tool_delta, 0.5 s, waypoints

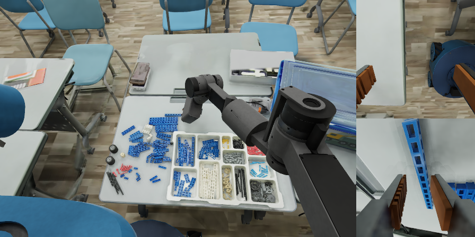R -21 717 501, -36 89 27, -24 19 -95, 20. L -628 525 273, 2 100 -2, 100 -2 -1, 68. Camera 749, -6 84 55, 100 7 0

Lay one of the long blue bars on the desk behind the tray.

R497503500499500504501 L500500500500500500500
